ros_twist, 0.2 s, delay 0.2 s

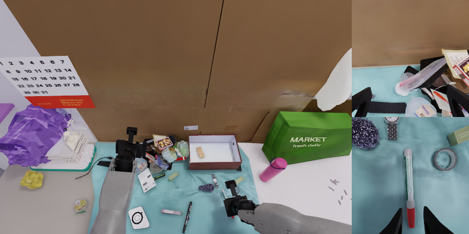R 364 -199 77, 35 -3 -94, 18 -98 10, 24. L 594 272 244, 79 8 -61, -2 -99 -15, 89. Base. Camera 158 60 978, 63 1 -77, 1 -100 -1

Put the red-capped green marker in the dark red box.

right_twist: {linear: {x: 0.002, y: -0.003, z: -0.003}, angular: {x: -0.02, y: -0.01, z: 0.00}}
right_gripper: {position: 0.025}
left_twist: {linear: {x: 0.000, y: 0.000, z: 0.000}, angular: {x: 0.00, y: 0.00, z: 0.00}}
left_gripper: {position: 0.090}
cmd_vel: {linear: {x: 0.000, y: 0.000}, angular: {z: 0.00}}
